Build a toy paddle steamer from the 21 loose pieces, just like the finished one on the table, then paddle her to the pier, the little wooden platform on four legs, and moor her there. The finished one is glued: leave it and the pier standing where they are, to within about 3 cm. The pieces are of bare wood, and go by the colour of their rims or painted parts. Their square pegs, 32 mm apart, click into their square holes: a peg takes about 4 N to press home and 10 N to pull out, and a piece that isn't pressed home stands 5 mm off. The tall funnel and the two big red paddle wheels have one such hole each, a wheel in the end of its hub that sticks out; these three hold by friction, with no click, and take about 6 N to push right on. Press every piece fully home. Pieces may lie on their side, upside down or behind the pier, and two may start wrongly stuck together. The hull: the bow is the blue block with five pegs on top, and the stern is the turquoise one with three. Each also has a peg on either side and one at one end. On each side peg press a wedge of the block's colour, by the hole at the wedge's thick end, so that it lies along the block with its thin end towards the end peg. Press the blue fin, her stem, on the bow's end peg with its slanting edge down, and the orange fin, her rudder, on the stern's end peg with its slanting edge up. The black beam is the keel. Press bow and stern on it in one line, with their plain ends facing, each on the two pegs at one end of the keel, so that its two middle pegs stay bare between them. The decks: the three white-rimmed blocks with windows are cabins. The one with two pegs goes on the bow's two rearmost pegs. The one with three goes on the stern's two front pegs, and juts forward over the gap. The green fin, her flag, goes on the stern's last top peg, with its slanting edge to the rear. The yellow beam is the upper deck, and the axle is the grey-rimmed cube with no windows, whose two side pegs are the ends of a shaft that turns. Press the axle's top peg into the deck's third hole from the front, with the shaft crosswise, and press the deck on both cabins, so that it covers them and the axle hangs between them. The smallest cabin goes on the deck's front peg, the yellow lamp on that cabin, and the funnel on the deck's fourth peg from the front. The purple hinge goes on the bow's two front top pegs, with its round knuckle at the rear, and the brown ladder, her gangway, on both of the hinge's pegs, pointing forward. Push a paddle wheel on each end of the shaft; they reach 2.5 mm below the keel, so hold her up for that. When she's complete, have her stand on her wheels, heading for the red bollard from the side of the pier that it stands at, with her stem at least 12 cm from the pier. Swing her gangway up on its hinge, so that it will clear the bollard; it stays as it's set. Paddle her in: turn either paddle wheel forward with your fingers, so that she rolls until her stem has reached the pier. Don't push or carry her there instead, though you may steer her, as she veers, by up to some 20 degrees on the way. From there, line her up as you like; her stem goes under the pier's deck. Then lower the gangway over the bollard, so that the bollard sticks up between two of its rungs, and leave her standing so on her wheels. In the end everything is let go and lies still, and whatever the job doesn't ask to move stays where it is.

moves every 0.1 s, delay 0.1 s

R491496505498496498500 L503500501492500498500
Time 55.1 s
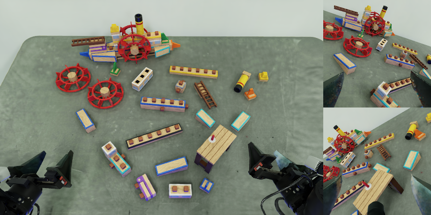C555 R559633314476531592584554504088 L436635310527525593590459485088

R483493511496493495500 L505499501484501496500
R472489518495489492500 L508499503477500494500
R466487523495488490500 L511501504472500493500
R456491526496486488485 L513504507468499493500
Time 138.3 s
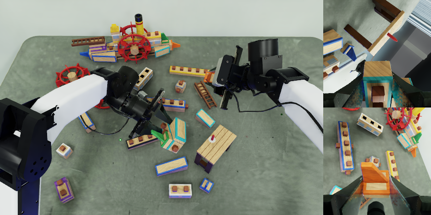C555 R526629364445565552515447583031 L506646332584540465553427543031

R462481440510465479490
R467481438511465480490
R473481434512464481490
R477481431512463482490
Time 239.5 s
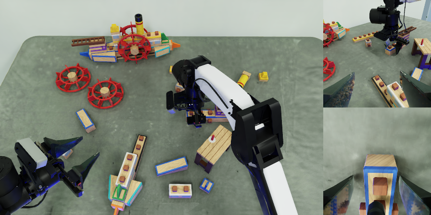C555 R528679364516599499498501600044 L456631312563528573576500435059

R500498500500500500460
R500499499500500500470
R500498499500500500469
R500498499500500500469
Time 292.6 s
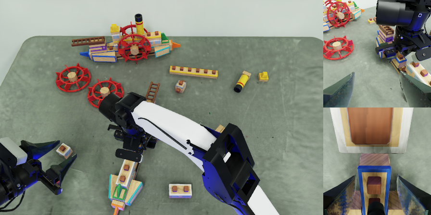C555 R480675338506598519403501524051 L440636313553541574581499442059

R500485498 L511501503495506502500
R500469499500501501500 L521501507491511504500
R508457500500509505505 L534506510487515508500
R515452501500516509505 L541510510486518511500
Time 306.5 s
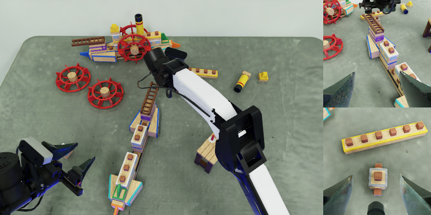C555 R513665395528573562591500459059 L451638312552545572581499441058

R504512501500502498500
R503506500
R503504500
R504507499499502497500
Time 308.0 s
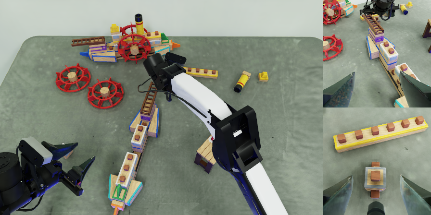C555 R515669395531572562590498457059 L451638312553545572581499441058

R502518508
R503519508
R502516506
R501512505
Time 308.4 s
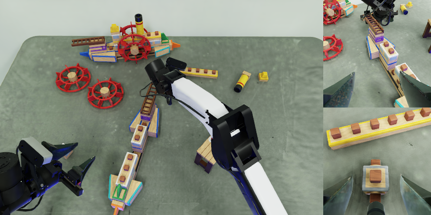C555 R516677397531571563590499456059 L451638312553545572581499441058

R500505503501499501460
R499501502501499501460
R499498501500500501460
R500498500499500501470
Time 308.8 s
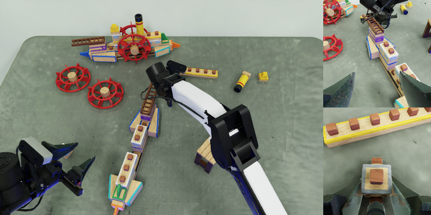C555 R516678398531571563590500456031 L451638312553545572581499441058

R500499500500500501470
R500501500500499500470
R498498501
R498498501
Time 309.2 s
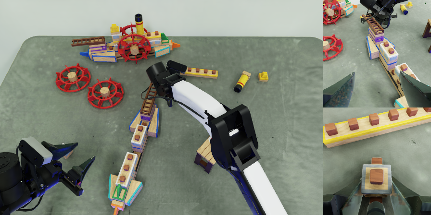C555 R516679398531571563590500456031 L451638312553545572581499441058

R499498500
hold
hold
hold
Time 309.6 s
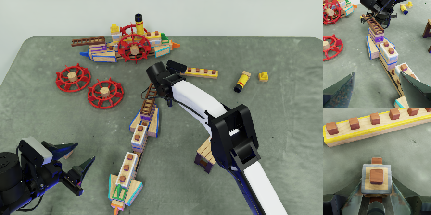C555 R516679398531571563590500457031 L451638312553545572581499441058

hold
R501483498
R502467494
R503449493502500502490
R503441494503500502490
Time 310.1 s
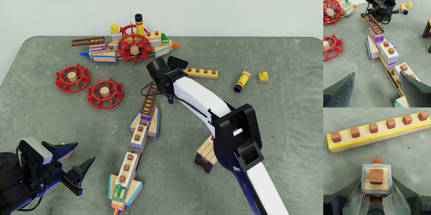C555 R517668397530571564590501457031 L451638312553545572581499441058

R503447494500496501490
R504457492497493500490
R503482490489482496490
R504500489483474493490
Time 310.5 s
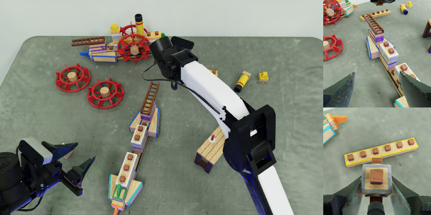C555 R517651395524571566593503463031 L451638312553545572581499441058

R503514486480466492490
R501519482479462493490
R497515480482458495490
R496513478484457497490
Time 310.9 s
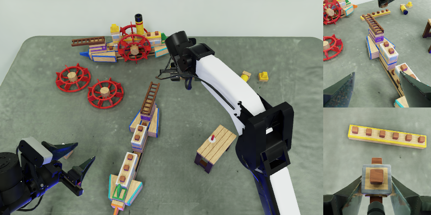C555 R519654390505585553600492503031 L451638312553545572581499441058

R495509476488455500490
R495506474491455502490
R493501473495454505490
R492497472497454508490
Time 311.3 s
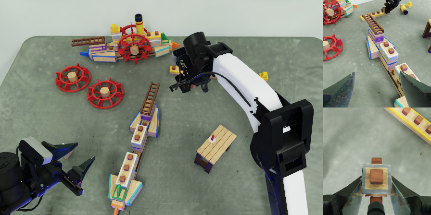C555 R519658381478592533580498560031 L451638312553545572581499441058

R491493470501454511490
R492490469504455513490
R491486469508457516490
R492483469511458519490
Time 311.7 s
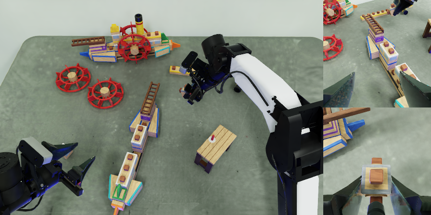C555 R518655370451586515537505593031 L451638312553545572581499441058

R493491474511465518490
R493499479511471517490
R493522487506482512490
R494538494502489508490
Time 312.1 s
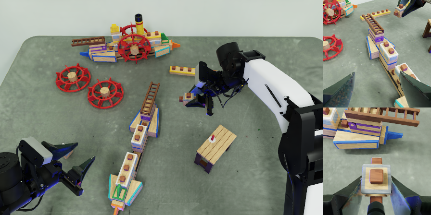C555 R517656363432573503502497600031 L451638312553545572581499441058

R495544498499495504490
R496543498497498503490
R496531498498499503490
R496524499499499503490
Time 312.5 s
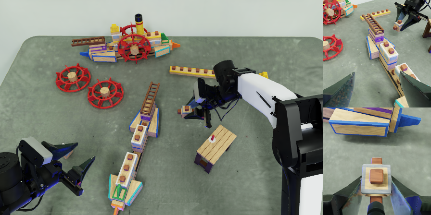C555 R516672362431573500499499600031 L451638312553545572581499441058

R497516498499499503490
R497513498499499503490
R497507497498499503490
R497503497498499503490
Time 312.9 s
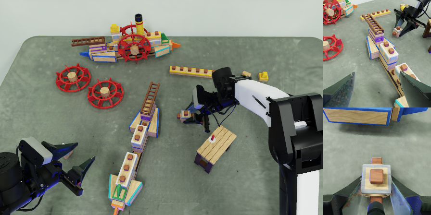C555 R516677362431573500499498600031 L451638312553545572581499441058

R497500497498500503490
R497500497498500502490
R497500497498499502490
R497500497498499502490
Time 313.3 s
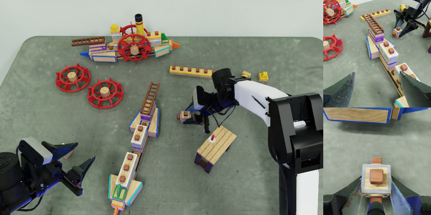C555 R516677362431572501498498600031 L451638312553545572581499441058

R497500497
R498501497
R499501498
hold
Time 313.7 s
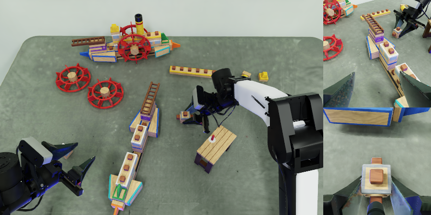C555 R516677362430571499498499600031 L451638312553545572581499441058

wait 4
R500500500500500500527
R500500500500500500527
R500500500500500500522
R500500500500500500505
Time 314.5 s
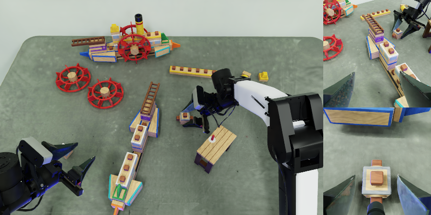C555 R516677362430571499498500600056 L451638312553545572581499441058

hold
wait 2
R504485501
R508469501
R510453502502501500500
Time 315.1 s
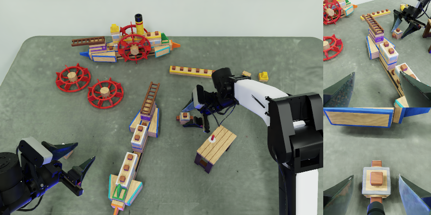C555 R516675362430571498498501600056 L451638312553545572581499441058

R510445503503502499500
R510460512502510495500
R512479521501517490500
R518501537501529486500
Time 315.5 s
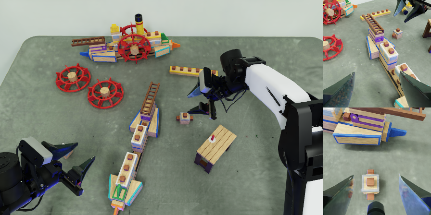C555 R520658366433574507507498600056 L451638312553545572581499441058

R520510549503537485500
R521508556506542489500
R522504557507544493500
R524499554509545498500
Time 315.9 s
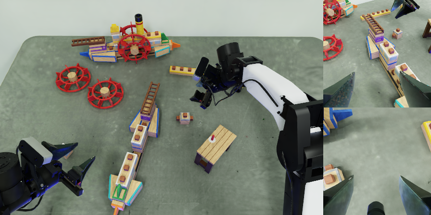C555 R526662383456582536550489586056 L451638312553545572581499441058

R525493552512546501500
R525485549515545506500
R525481545516544509500
R524477539518542512500
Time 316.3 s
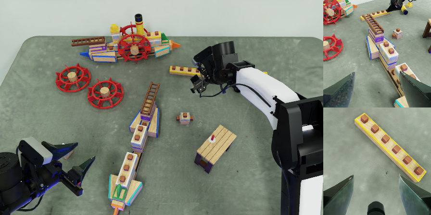C555 R534660399480574565587483546056 L451638312553545572581499441058

R524474535520541514500
R523477529520537515500
R523481524519534516500
R517500516514525512500
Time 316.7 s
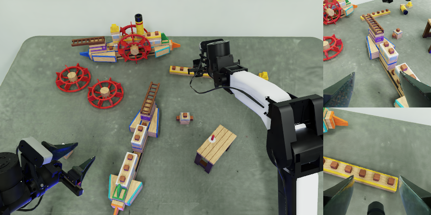C555 R541654409502557582600493502056 L451638312553545572581499441058

R513515511510517508500
R508525508505510504500
R506525507503506501500
R505511506503504500500
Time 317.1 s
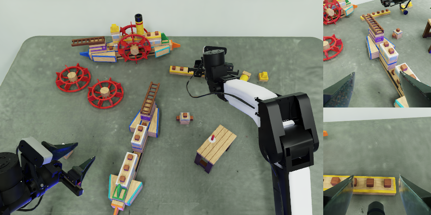C555 R543664412509554584599500489056 L451638312553545572581499441058

R505500504503503500500
R505493503504503500500
R504493503504503500500
R504493503503503500500
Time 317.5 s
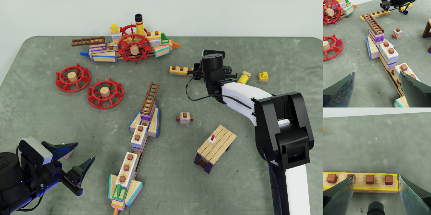C555 R543666412509553584599500489056 L451638312553545572581499441058

R504493503503503500500
R503495502502502499500
R502497501
R501498500
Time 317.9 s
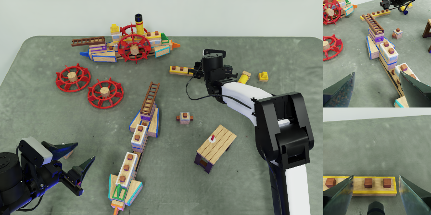C555 R544665412511551585599500486056 L451638312553545572581499441058

hold
hold
hold
R502507504
R503515508
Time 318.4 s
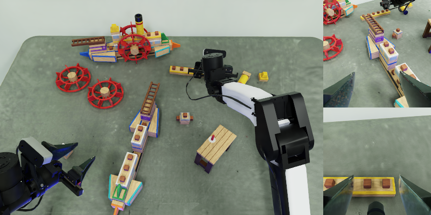C555 R544664413512551585599500486056 L451638312553545572581499441058

R502523509
R503527508
R501520506
R500514505
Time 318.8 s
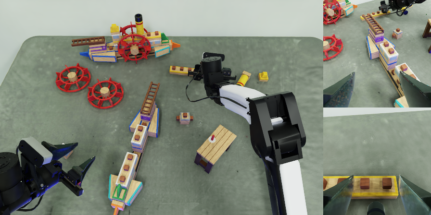C555 R545671415513551585599500485056 L451638312553545572581499441058

R499508503500499501460
R499505502499499501460
R499504501499499500460
R500504500499499500460
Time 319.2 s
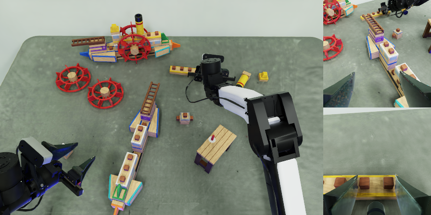C555 R545673417512551585599500485045 L451638312553545572581499441058

R500504500499499500460
R499504500
R500504500
R500504499
R500503499
R500503499
R500503499
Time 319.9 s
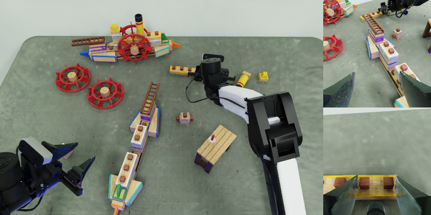C555 R545673417512550586599500486045 L451638312553545572581499441058

R500503499
R500503499
R499503499
R500503499
R500502499
R500502499
R500502499
R500502499
R500485494
R501468490
R504450488500497500490
R506436492504495500490
R511446487503484499490
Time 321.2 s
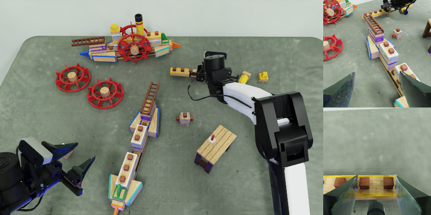C555 R545666412509555583599500490045 L451638312553545572581499441058

R516465479499475497490
R517483466498465497490
R514486457500460497490
R507482449506458500490
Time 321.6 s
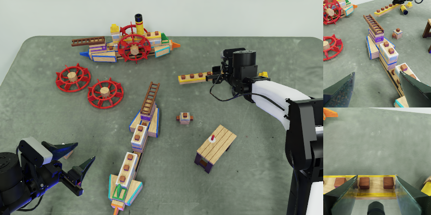C555 R554660398477562575596501529045 L451638312553545572581499441058

R503478445511458502490
R499486452513466504490
R498494462514473504490
R497509479511484502490
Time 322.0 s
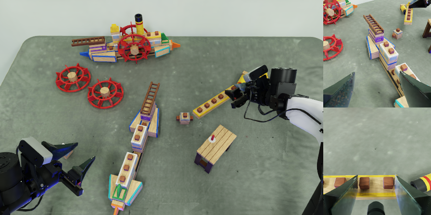C555 R556661378443555561575505566045 L451638312553545572581499441058

R496517493508491501490
R498518503507496499490
R500514505506498499490
R500505506506499499490
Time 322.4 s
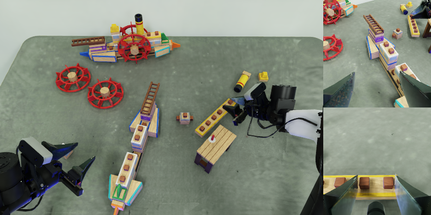C555 R555671374437552558570505571045 L451638312553545572581499441058

R500501506506500500490
R500497506505500499490
R501496505503501499490
R501496504
